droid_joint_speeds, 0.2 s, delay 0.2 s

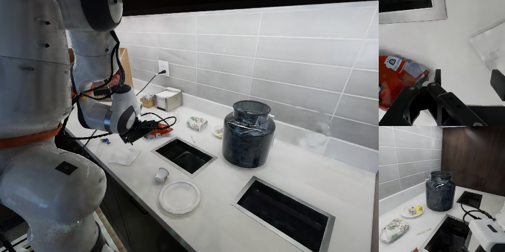R joints 25 16 21 -148 9 189 -51, 378 386 61, 24 34 -91, -97 13 -21, 67. Camera 25 -359 570, 60 63 -49, 72 -70 -1

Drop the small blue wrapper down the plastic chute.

[-0.38, 0.71, 0.49, 0.26, -0.54, 0.32, 0.21, 0.25]
